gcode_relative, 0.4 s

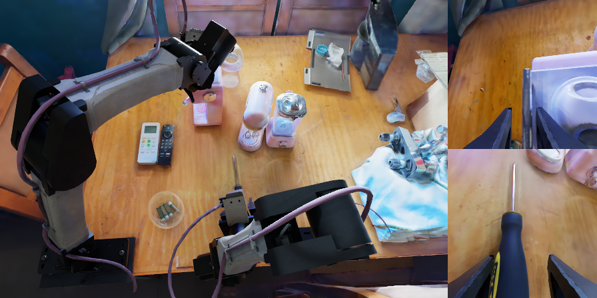R 110 -92 21, 84 -16 -51, 4 -93 36, 44. L 428 46 201, 72 21 -66, 4 -97 -26, 19. Camera -78 -3 716, 46 -6 -89, -6 -100 4

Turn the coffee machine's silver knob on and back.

T1 G91 G1 X-1.3 Y-0.7 Z37.4 A-0.2 B0.5 C-0.4 S44.8
T2 G91 G1 X-38.5 Y-7.1 Z20.4 A-5.4 B-5.9 C0.8 S31.7
